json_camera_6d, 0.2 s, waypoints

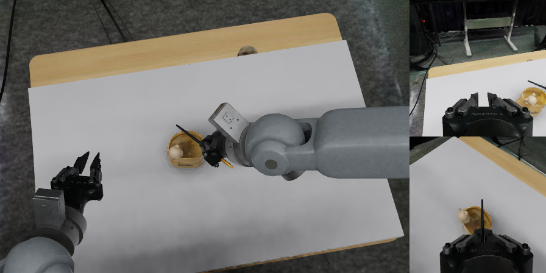R -6 14 1074, -39 -1 92, 61 -75 26, 5. L -218 37 991, 9 -55 83, 100 8 -5, 19. Camera 1137, 0 -33 -94
{"right": {"position": [-0.006, 0.014, 1.074], "rotation": [-0.685, -0.664, -0.298, 0.613, -0.747, 0.255], "gripper": 0.005}, "left": {"position": [-0.218, 0.037, 0.991], "rotation": [0.045, -0.830, -0.556, 0.995, 0.085, -0.046], "gripper": 0.019}}

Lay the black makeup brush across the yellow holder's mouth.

{"right": {"position": [-0.018, 0.015, 1.088], "rotation": [-0.687, -0.662, -0.298, 0.610, -0.749, 0.258], "gripper": 0.000}, "left": {"position": [-0.218, 0.038, 0.992], "rotation": [0.044, -0.829, -0.557, 0.995, 0.085, -0.048], "gripper": 0.020}}
